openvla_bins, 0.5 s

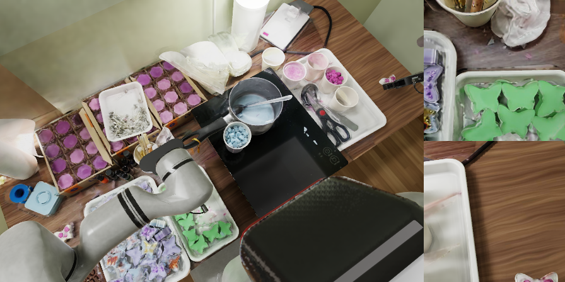R 563 -176 807, -11 0 99, 94 -33 11, 33. L -42 154 704, 1 32 95, 87 -46 15, 28. Camera 773, 0 -32 -95

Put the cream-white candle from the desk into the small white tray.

51 160 68 113 116 56 70 40 153 85 128 127 125 201
